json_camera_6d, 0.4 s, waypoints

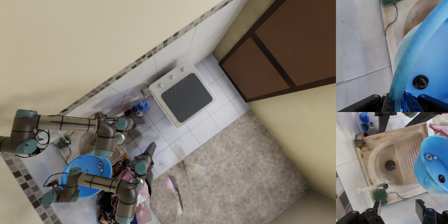R -859 221 892, -12 26 96, 36 91 -20, 62. L -847 611 1090, -35 26 90, 84 -35 42, 10. Camera 1495, 1 -6 -100
{"right": {"position": [-0.859, 0.221, 0.892], "rotation": [0.925, -0.319, 0.207, 0.359, 0.911, -0.203], "gripper": 0.062}, "left": {"position": [-0.847, 0.611, 1.090], "rotation": [-0.423, -0.901, 0.091, 0.836, -0.350, 0.423], "gripper": 0.010}}

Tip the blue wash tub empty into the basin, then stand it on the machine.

{"right": {"position": [-0.859, 0.221, 0.892], "rotation": [0.925, -0.320, 0.205, 0.360, 0.911, -0.203], "gripper": 0.062}, "left": {"position": [-0.920, 0.513, 1.132], "rotation": [-0.316, -0.945, 0.088, 0.646, -0.147, 0.749], "gripper": 0.000}}
